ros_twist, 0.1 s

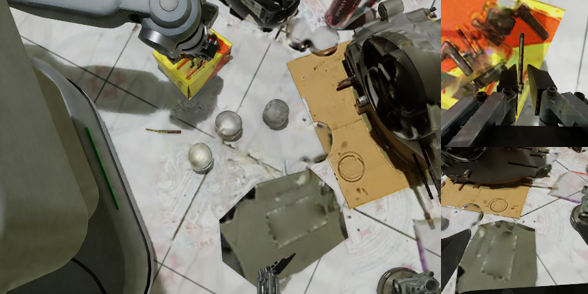R 299 -316 241, 78 23 -58, 26 -97 -4, 101. L 298 168 90, 17 6 -98, 67 -74 7, 12. Camera 193 -166 1018, 6 15 -99, 92 -40 0

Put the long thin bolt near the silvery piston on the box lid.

right_twist: {linear: {x: 0.000, y: 0.000, z: 0.000}, angular: {x: 0.00, y: 0.00, z: 0.00}}
right_gripper: {position: 0.101}
left_twist: {linear: {x: -0.006, y: -0.018, z: 0.075}, angular: {x: 0.00, y: 0.00, z: 0.00}}
left_gripper: {position: 0.012}
